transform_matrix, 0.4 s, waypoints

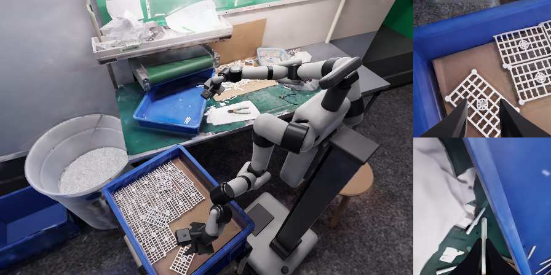R 577 10 114, 26 9 -96, 92 28 28, 3. L 28 601 111, 28 64 -72, 92 -39 1, 25. Camera -212 714 983, 50 -43 -75, -65 -76 0
right matrix: -0.294 0.920 0.260 0.577 0.956 0.280 0.092 0.010 0.011 0.276 -0.961 0.114; gripper: 0.003
left matrix: 0.269 0.923 0.276 0.028 0.663 -0.385 0.642 0.601 0.699 0.011 -0.715 0.111; gripper: 0.025

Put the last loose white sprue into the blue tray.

right matrix: -0.493 0.812 0.312 0.588 0.870 0.462 0.170 0.141 -0.006 0.356 -0.935 0.106; gripper: 0.000
left matrix: 0.269 0.923 0.276 0.028 0.664 -0.385 0.641 0.601 0.698 0.011 -0.716 0.110; gripper: 0.026
